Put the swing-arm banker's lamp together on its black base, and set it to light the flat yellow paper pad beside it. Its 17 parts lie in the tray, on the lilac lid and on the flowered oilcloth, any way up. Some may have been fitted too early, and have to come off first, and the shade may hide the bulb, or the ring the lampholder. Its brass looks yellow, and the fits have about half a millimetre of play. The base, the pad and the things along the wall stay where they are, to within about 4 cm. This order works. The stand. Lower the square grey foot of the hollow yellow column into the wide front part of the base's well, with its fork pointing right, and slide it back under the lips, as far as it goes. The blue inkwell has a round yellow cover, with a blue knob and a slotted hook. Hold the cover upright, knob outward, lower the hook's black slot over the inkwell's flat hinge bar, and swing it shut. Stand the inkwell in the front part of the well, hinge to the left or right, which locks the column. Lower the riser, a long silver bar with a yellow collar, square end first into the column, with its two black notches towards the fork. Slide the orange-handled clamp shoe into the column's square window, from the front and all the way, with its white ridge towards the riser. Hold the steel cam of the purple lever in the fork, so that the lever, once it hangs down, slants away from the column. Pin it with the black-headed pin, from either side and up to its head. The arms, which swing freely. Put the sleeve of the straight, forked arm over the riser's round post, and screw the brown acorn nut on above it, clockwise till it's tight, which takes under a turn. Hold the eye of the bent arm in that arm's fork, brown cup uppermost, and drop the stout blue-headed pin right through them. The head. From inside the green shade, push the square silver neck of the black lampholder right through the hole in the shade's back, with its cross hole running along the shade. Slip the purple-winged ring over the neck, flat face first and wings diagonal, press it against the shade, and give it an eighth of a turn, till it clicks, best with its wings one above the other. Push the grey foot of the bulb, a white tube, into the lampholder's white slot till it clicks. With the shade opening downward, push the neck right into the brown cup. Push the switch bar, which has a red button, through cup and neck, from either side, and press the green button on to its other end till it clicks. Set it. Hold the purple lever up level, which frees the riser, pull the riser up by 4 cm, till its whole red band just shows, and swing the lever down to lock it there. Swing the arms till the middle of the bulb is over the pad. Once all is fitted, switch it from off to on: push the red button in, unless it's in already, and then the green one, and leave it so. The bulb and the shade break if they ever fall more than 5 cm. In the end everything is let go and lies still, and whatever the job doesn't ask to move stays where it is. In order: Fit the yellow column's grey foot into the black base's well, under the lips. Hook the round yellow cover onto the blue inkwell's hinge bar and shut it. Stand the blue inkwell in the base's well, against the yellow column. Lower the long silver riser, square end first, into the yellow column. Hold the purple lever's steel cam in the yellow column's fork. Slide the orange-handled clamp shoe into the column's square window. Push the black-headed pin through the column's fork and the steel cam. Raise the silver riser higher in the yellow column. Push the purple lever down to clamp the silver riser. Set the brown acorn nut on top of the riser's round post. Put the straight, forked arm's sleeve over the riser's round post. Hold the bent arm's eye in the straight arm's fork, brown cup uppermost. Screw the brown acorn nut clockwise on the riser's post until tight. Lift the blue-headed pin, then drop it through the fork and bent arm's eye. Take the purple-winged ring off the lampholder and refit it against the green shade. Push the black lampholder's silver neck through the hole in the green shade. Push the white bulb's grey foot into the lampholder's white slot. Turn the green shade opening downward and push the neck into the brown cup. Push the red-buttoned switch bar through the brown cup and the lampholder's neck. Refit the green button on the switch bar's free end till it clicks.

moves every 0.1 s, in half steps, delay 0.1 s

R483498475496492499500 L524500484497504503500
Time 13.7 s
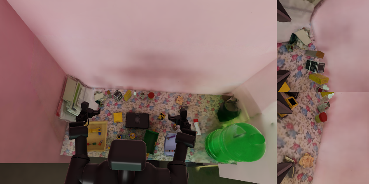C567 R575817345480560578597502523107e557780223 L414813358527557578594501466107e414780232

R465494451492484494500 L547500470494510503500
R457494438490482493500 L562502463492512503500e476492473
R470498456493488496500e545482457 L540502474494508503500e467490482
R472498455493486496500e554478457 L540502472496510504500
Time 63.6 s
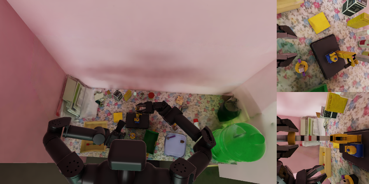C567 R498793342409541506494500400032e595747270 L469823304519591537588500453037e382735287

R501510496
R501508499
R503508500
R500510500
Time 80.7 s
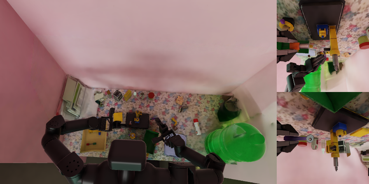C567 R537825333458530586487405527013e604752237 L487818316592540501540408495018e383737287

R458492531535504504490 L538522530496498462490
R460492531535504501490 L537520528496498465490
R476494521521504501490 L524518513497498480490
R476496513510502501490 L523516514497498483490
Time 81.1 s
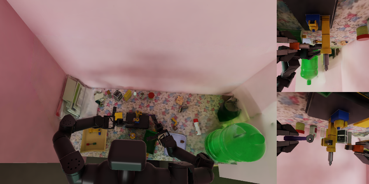C567 R529824338460510591490401506013e596762239 L493821321598517501517402498018e394746290

R476494513508502500490 L523510520497498477490
R470492513510500501490 L525512517499498479490
R480494509507500501490 L518510510499498487490
R492496506 L517508506499500493490
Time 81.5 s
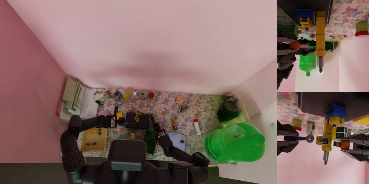C567 R525823339461505592491400501013e592765240 L496822325600504502504400499018e403752291

R499496504 L517504508
R501496504 L517502508
R501496504 L514500508500500497490
R500496503 L514500508
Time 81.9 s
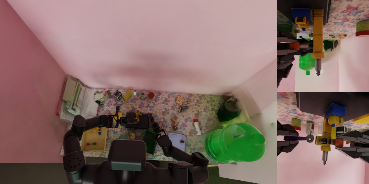C567 R525823339461505592491400501013e591765240 L499822326600502502502400499018e407754291

R499496504 L516502507499498496490
R500496503 L510500504
R500496503 L506502500
hold
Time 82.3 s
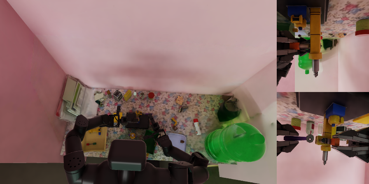C567 R525823339461504592491400501013e591765240 L500823327600500502500400499018e409755291

hold
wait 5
L503500503499502501490
L507500504
L507498507
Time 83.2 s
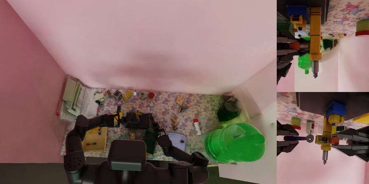C567 R525823340461504592491400500013e591765240 L501823327600500502500400500018e410755292

L504500507
L500500508
L501498507
L501498507
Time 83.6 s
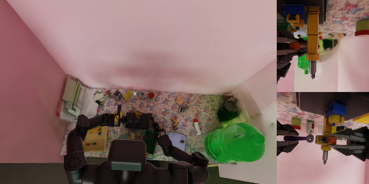C567 R525823340461504592491400500013e591765240 L502823329600500502500400500018e412755292

L501500507
L503500508
L503500508
L503500508
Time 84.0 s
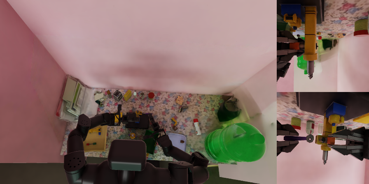C567 R525823340461504592491400500013e591765240 L502823330600500502500400500018e413755292

L500500508
L499500510
L497500511
L499500510
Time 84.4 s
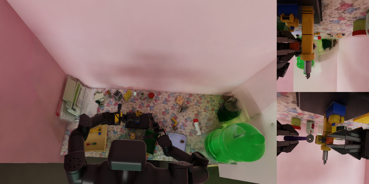C567 R525823340461504592491400500013e591765240 L502823332600500502500400500018e415755293

L501500510
L501500510
L501500510
L501500510
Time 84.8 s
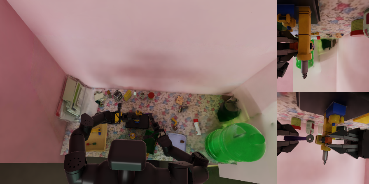C567 R525823340461504592491400500013e591765240 L502823334600500502500400500018e417756293

L501500510
L501500507
hold
hold
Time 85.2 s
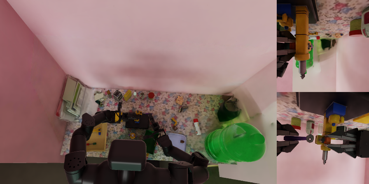C567 R525823340461504592491400500013e591765240 L503823335600500502500400500018e419756294

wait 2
L499500501501502501514
L499500501501502501508
L499498479501498501507
L498494453501496501500
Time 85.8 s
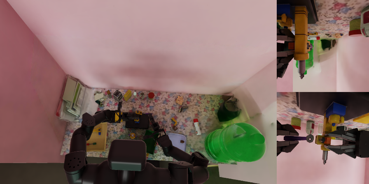C567 R525823340461504592491400500013e591765240 L503823334600502501502400499026e415755293

L496474462500480503500
L499458484503466506500
L499448493504462504500
L500450492501462504500
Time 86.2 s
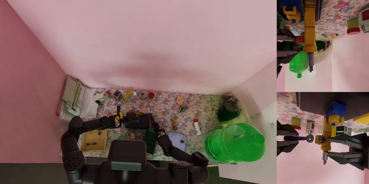C567 R525823340461504592491400500013e591765240 L503818330598506518506400497026e401753288

L501466490501462504500
L503478492503462506500
L506500489503462506500
L506512489503462506500
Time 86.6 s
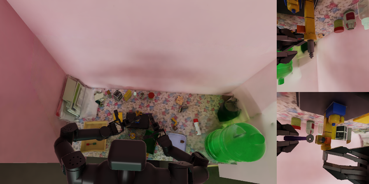C567 R525823340461504592491400500013e591765240 L503812332587510549513401496026e393756280

L508528486501466507500
L511530486501472504500
L510528487500478503500
L507526490500482503500
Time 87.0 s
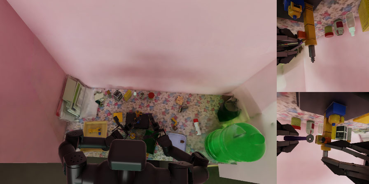C567 R525823340461504592491400500013e591765240 L504817331574512567518402497026e398764274

L506520494501486501500
L504516496501488501500
L503514497500488503500
L501516496500488503500
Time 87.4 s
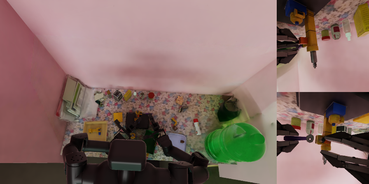C567 R525823340461504592491400500013e591765240 L505820330567513573520402498026e403768271

L504514496501488501500
L503510494501492501500
L504504496
hold
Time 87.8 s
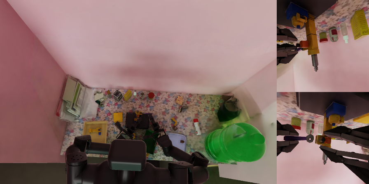C567 R525823340461504592491400500013e591765240 L505823330562513577522402499026e407771269

hold
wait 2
L503500506
L507500510
L510502513
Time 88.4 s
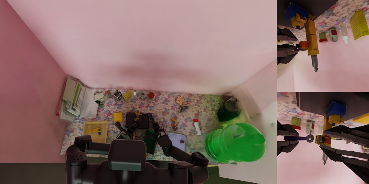C567 R525823340461504592491400500013e591765240 L506823331562513578522402499026e408771269

L510502513501502499500
L509500514
L506500511
L506498508
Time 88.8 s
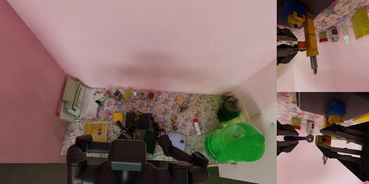C567 R525823340461504592491400500013e591765240 L507823333562512577521402498026e409771270

L506500506
L504500504500500500475
L503498503500500500475
L500498503500500500485
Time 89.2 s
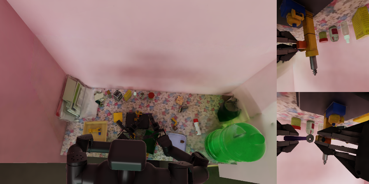C567 R525823340461504592491400500013e591765240 L508824334562512577521402498014e410772270

L499500501500500500490
L499500501500500500490
L499500501500500500490
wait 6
L500500497
L500500492
L499500487
L500500486
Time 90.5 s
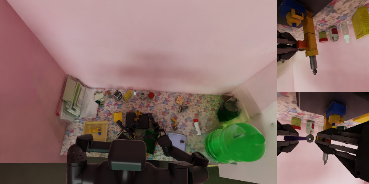C567 R525823340461504592491400500013e591765240 L508823333562512577521402498011e410772270

L500500486
L501500484
L500500483
L500500483
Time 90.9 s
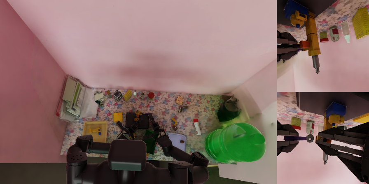C567 R525823340461504592491400500013e591765240 L508823331562512577521402498011e409772269

L500500486
L501500484
L500500489
L501500493
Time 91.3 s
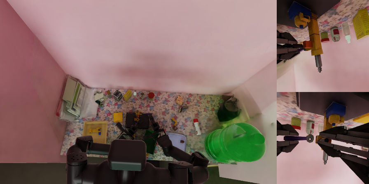C567 R525823340461504592491400500013e591765240 L508823329562512577521402498011e409772268

hold
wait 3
L500500494
L500500492
R497500500 L500500494
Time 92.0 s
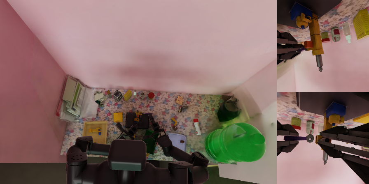C567 R525823340461504592491400500013e591765240 L508823328562512577521402498011e409772268

R493500499
R489500500
R486500500501500499490
R487498499
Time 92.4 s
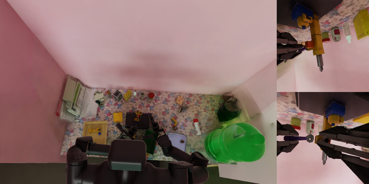C567 R524822340461504592490401500013e590766241 L508823328562512577521402498011e409772268

R490500499
R489500500
R489500500
R486500500
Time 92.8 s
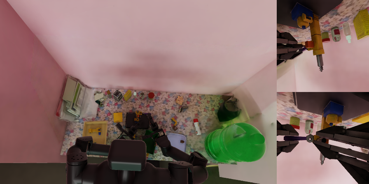C567 R522822340461504592489401500013e589766241 L508823328562512577521402498011e409772268

R484500501
R482500501
R483500500
R483502500
